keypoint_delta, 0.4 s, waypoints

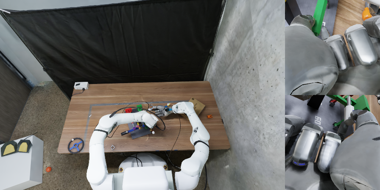R 55 1258 703, -100 -7 -3, 7 -100 -1, 12, tips -37 -153 228, -37 -174 230, -13 -144 130, 6 -146 130, 25 -150 123. L -12 1285 624, -60 42 68, 70 69 19, 14, tips -33 150 233, -34 172 232, -12 143 138, 9 144 134, 28 149 125. Camera 1391, -1 83 56, 100 2 0

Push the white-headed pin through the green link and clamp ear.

R485508515502506501497530501t500500500i500500500 L500500500490490497509509502i500500500r500500500l500500500
